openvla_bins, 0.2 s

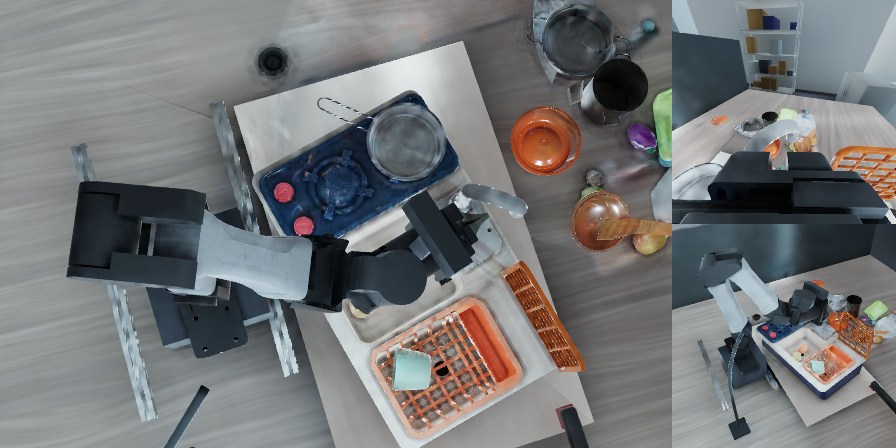R 170 -4 1354, 82 -48 31, 53 83 -14, 0. Camera 1525, 0 -14 -99

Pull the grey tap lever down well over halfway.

128 127 128 129 128 127 0
